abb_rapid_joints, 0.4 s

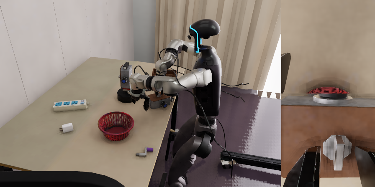R joints -102 -30 93 -12 21 39 65, 234 13 71, 0 1 -100, 67 74 1, 31. L joints -85 78 -82 7 -20 -8 -75, 275 205 97, -2 -22 -98, -91 40 -7, 81. Camera -97 1120 756, 32 -80 -51, -93 -37 0
T_ROB_R: MoveAbsJ [-102.5,-29.9,92.7,-12.0,20.7,38.6,65.3], vmax, fine, tool0;
T_ROB_R: g_MoveTo 30.7;
T_ROB_L: MoveAbsJ [-85.0,77.9,-81.6,7.3,-20.0,-7.9,-74.8], vmax, fine, tool0;
T_ROB_L: g_MoveTo 81.4;

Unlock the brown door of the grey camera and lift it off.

T_ROB_R: MoveAbsJ [-102.4,-29.8,92.7,-12.0,20.6,38.7,65.3], vmax, fine, tool0;
T_ROB_R: g_MoveTo 0.0;
T_ROB_L: g_MoveTo 81.8;
